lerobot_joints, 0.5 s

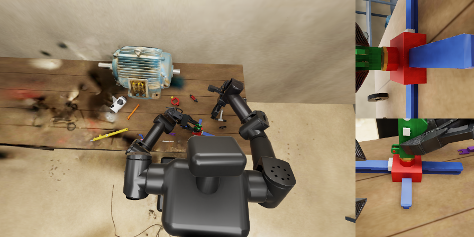R joints -56 -12 58 -39 17 36 102, 407 -138 116, -58 29 -76, 75 -19 -64, 50. L joints -15 18 -32 -75 169 9 77, 308 -36 89, -27 -82 -50, 95 -32 0, 30. Camera 50 92 1179, 29 2 -96, 8 -100 0
{"right_j1.pos": -56.2, "right_j2.pos": -12.1, "right_j3.pos": 58.4, "right_j4.pos": -38.8, "right_j5.pos": 16.7, "right_j6.pos": 36.1, "right_j7.pos": 102.5, "right_grip.pos": 48, "left_j1.pos": -14.7, "left_j2.pos": 17.8, "left_j3.pos": -31.6, "left_j4.pos": -75.2, "left_j5.pos": 168.9, "left_j6.pos": 9.3, "left_j7.pos": 76.9, "left_grip.pos": 29}

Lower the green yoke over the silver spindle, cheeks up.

{"right_j1.pos": -56.2, "right_j2.pos": -12.1, "right_j3.pos": 58.4, "right_j4.pos": -38.8, "right_j5.pos": 16.7, "right_j6.pos": 36.1, "right_j7.pos": 102.5, "right_grip.pos": 49, "left_j1.pos": -15.1, "left_j2.pos": 17.4, "left_j3.pos": -31.7, "left_j4.pos": -73.3, "left_j5.pos": 168.8, "left_j6.pos": 10.6, "left_j7.pos": 76.3, "left_grip.pos": 54}
